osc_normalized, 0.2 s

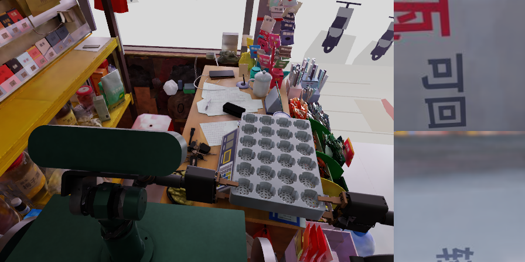R 323 -417 124, 10 100 -1, 0 1 100, 67. L 350 -167 127, -10 -100 0, -3 0 100, 67. Base. Camera -81 -110 772, 73 9 -68, 11 -99 -2

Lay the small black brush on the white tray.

[0.008, -0.001, 0.000, 0.000, -0.001, -0.006, -1.00, 0.001, 0.003, 0.006, -0.001, 0.007, 0.001, -1.00, 0.000, 0.000, 0.000]
